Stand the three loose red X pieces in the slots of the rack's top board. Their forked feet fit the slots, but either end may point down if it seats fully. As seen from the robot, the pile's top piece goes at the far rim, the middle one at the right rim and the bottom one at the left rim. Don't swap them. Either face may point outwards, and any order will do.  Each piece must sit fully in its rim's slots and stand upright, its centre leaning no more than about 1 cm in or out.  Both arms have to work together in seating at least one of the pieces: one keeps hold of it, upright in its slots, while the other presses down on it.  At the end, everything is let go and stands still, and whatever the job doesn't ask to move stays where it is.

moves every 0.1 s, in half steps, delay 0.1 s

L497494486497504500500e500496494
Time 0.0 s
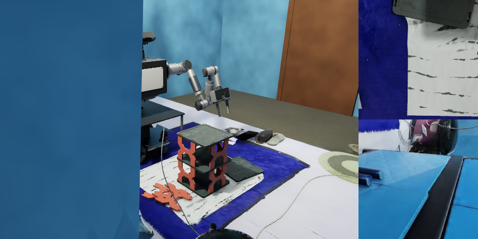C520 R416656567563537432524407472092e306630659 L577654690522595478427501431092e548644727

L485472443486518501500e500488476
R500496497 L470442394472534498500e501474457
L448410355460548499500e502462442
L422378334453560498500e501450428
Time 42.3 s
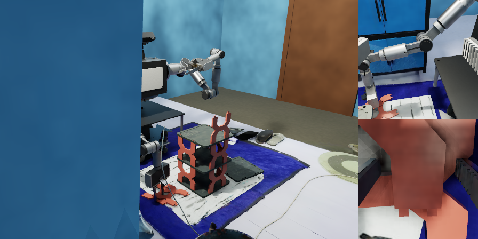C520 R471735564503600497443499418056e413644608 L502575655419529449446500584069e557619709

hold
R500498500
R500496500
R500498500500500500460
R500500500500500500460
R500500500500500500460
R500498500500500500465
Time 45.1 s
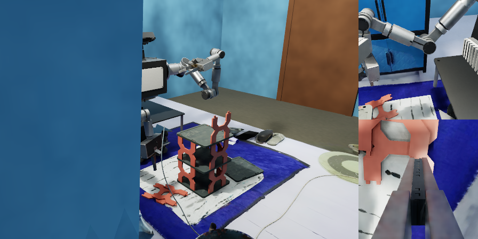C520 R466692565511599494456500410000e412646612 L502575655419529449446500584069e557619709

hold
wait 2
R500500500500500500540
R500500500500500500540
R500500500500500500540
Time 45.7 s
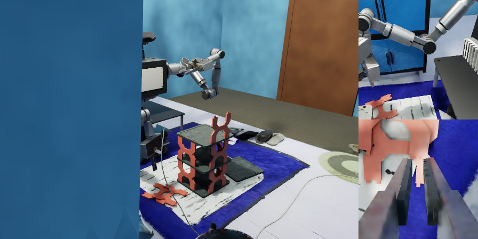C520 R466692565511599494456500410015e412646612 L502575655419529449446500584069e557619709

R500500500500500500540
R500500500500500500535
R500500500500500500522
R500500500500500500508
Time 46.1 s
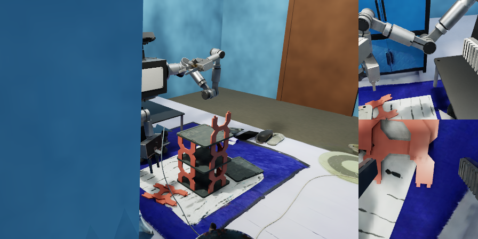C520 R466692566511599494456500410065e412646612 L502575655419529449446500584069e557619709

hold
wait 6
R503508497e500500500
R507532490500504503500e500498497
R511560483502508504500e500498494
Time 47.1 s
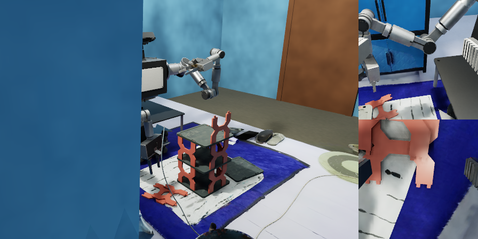C520 R466694565511599495456500410070e412646612 L502575655419529449446500584069e557619709

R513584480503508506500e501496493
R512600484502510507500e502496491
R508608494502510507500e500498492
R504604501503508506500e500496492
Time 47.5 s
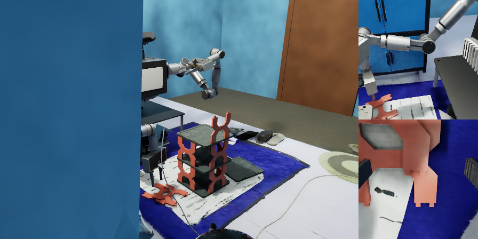C520 R469714563506600496449499414070e412646611 L502575655419529449446500584069e557619709

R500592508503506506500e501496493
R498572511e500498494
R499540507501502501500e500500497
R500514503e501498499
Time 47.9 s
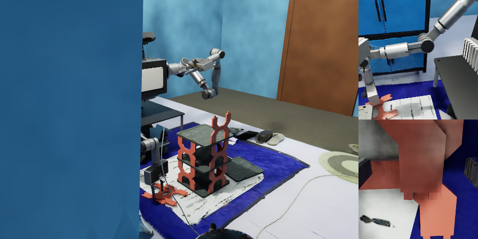C520 R469731564502600498446499416070e412646609 L502575655419529449446500584069e557619709

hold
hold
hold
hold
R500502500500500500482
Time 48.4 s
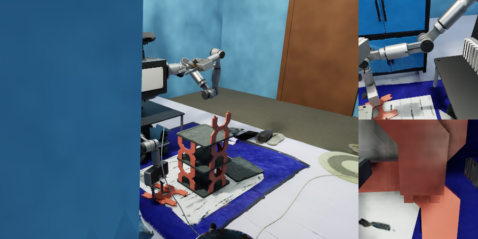C520 R469732564502600498446499416070e412645609 L502575655419529449446500584069e557619709

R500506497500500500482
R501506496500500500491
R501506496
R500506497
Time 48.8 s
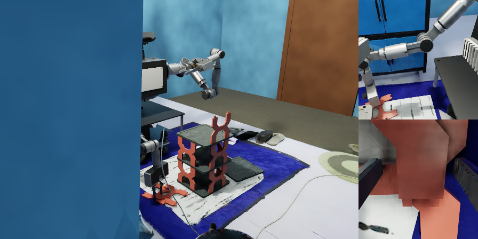C520 R469733564502600498446499416053e412645608 L502575655419529449446500584069e557619709

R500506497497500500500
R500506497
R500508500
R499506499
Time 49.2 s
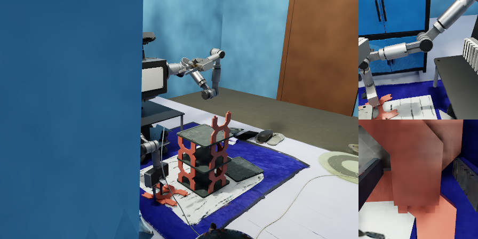C520 R469734563502600497446498416052e412645608 L502575655419529449446500584069e557619709

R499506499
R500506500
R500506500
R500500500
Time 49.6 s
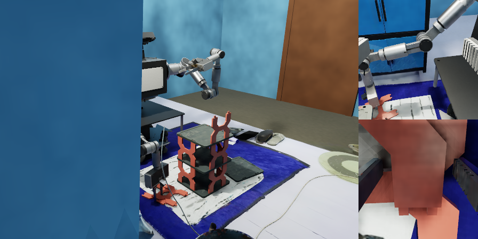C520 R470735563503600497446498416052e413644608 L502575655419529449446500584069e557619709

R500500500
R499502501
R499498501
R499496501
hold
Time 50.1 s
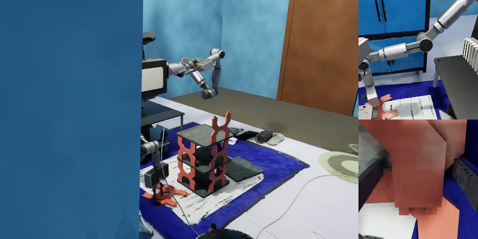C520 R470735563503600496446498416052e412645608 L502575655419529449446500584069e557619709

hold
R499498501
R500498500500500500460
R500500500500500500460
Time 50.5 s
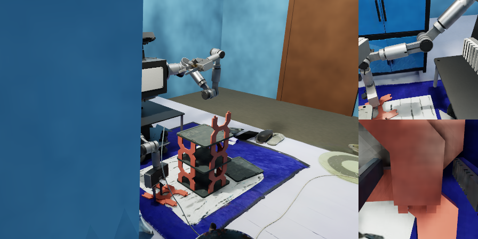C520 R469735563503600496445498416046e412645608 L502575655419529449446500584069e557619709

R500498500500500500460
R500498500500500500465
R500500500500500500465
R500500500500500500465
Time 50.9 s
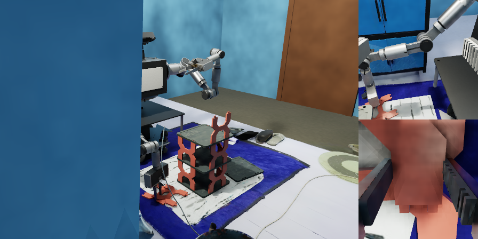C520 R469735563502600496445498416035e412645608 L502575655419529449446500584069e557619709

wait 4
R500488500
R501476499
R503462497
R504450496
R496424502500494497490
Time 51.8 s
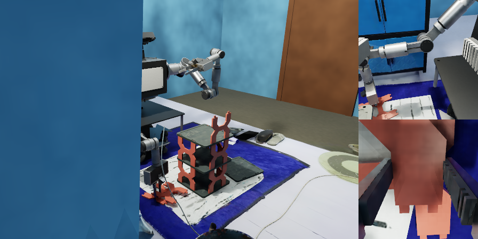C520 R469730563502600497445498417035e412645609 L502575655419529449446500584069e557619709

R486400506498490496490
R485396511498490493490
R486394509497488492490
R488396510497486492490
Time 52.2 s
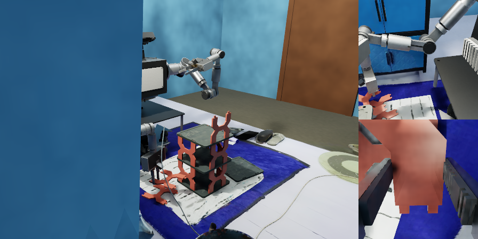C520 R467707563506600495451499413035e412646612 L502575655419529449446500584069e557619709

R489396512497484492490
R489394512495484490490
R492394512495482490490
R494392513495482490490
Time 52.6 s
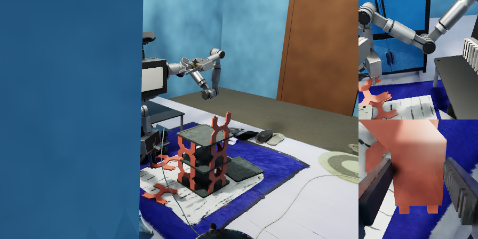C520 R464684566514599494463499407035e413645610 L502575655419529449446500584069e557619709

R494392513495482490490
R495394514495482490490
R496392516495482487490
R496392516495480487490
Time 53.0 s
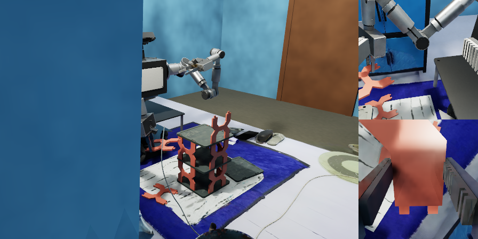C520 R463663569521598493475499403035e416640605 L502575655419529449446500584069e557619709

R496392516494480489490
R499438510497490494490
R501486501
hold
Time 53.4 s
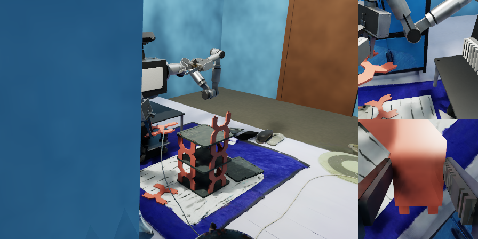C520 R463643572529595493487496401035e421631598 L502575655419529449446500584069e557619709

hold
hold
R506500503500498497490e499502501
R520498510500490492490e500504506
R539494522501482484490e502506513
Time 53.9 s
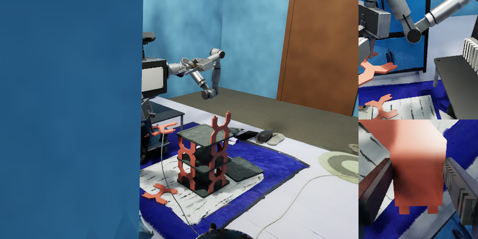C520 R463643572529595493488497401035e421631598 L502575655419529449446500584069e557619709

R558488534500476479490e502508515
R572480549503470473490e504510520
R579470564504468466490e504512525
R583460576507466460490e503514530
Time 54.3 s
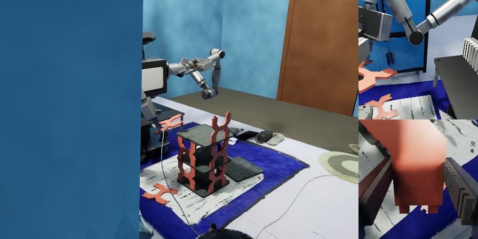C520 R477639581548588502508498400035e422633602 L502575655419529449446500584069e557619709

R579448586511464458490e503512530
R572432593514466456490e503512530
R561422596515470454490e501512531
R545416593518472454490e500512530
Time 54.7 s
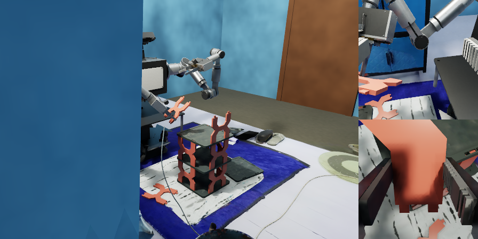C520 R492629598568570521530499405035e423635607 L502575655419529449446500584069e557619709

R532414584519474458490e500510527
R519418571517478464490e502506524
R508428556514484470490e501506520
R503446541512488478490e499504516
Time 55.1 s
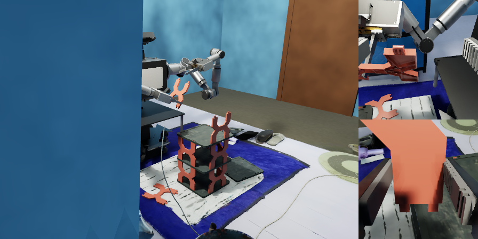C520 R500608617580539545549499413035e423638613 L502575655419529449446500584069e557619709

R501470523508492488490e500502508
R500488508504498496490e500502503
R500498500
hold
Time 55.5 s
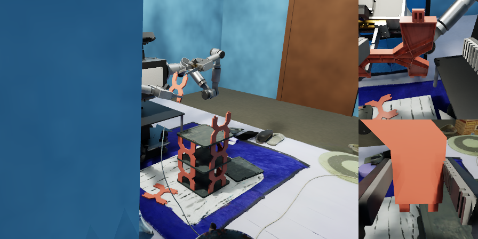C520 R500603622581530550553499415035e423638615 L502575655419529449446500584069e557619708

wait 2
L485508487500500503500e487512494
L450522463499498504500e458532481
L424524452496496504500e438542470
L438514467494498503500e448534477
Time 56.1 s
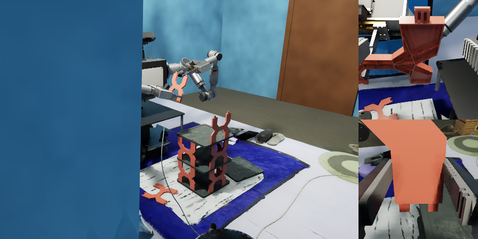C520 R500603622581530550553499415035e423638615 L495578650420528447445500584069e553622706

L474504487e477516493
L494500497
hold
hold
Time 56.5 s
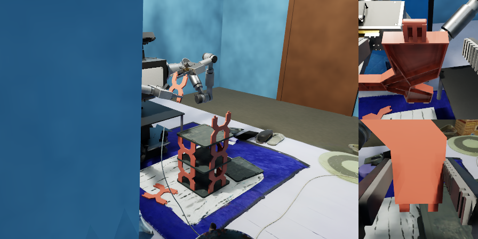C520 R500602622581530550553499415035e423638615 L489579647420526447445501584069e547626704

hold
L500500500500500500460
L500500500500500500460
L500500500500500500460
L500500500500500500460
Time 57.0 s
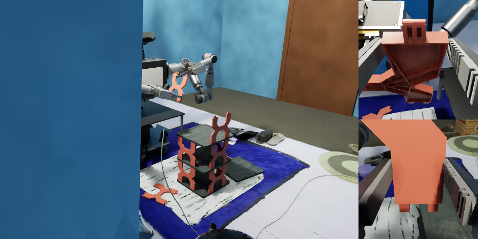C520 R500602622581530550553499415035e423638615 L489579647420526447445501584046e547626704

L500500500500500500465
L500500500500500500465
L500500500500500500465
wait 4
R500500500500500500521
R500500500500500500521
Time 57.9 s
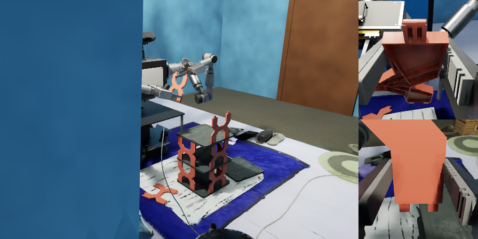C520 R500602622581530550553499415037e423638615 L489579647420526447445501584035e547626704

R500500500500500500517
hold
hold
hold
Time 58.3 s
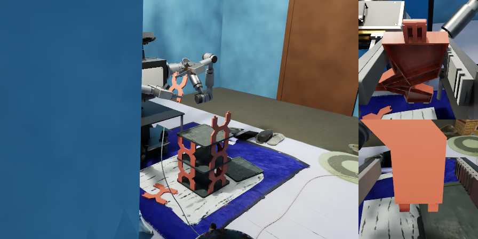C520 R500602622581530550553499415055e423638615 L489579647420526447445501584035e547626704

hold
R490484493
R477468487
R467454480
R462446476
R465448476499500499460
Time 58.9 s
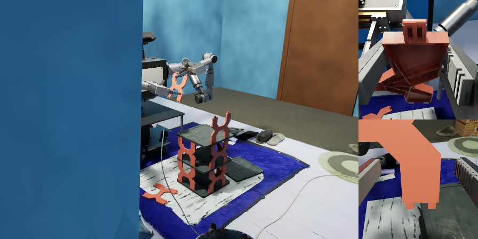C520 R495595619581530551553500415055e425633610 L489579647420526447445501584035e547626704

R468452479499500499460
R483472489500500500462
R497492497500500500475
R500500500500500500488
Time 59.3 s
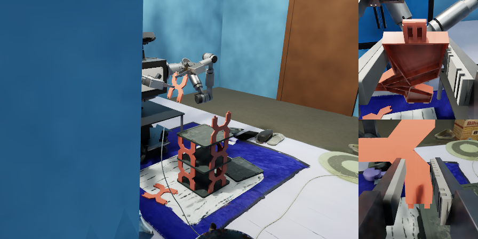C520 R490587615581529550553499415013e428627604 L489579647420526447445501584035e547626704

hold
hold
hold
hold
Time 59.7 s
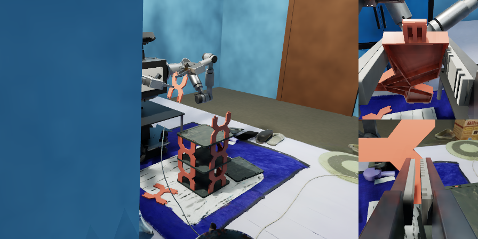C520 R490587615581529550553499415004e427627603 L489579647420526447445501584035e547626704

R508502488499504501500e500498497
R529508459500514506500e500496492
R553516421502524510500e498494487
R566528389501534511500e498492485
R564538371498538514500e498490482
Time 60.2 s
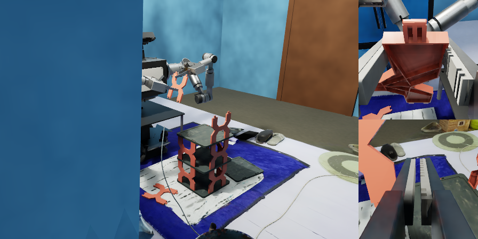C520 R498590603586534539541503409004e427626601 L489579647420526447445501584035e547626704

R556548364494538519500e498488479
R541550372491536519500e498488482
R524542397492528515500e498492487
R511526437495516509500e498496493
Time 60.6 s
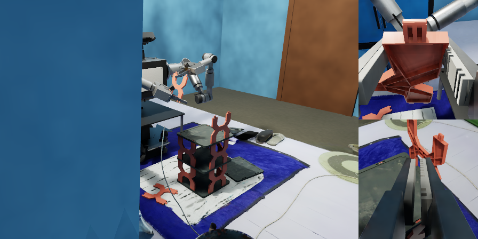C520 R509600575588546513514502401004e427624598 L489579647420526447445501584035e547626704

R505510477497506503500e500500497
hold
hold
hold
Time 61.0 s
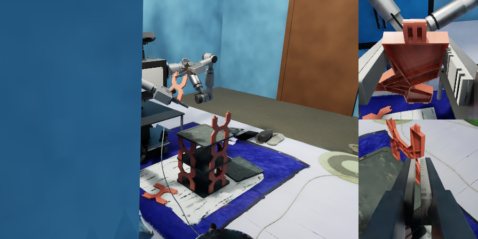C520 R510602570587549508509500400004e427623597 L489579647420526447445501584035e547626703

hold
L504502487501498501490e497502500
L512512454504496501490e493500493
L519528414506492500490e487498488
L523550386510490495490e481496482
L524578370514488491490e479492478
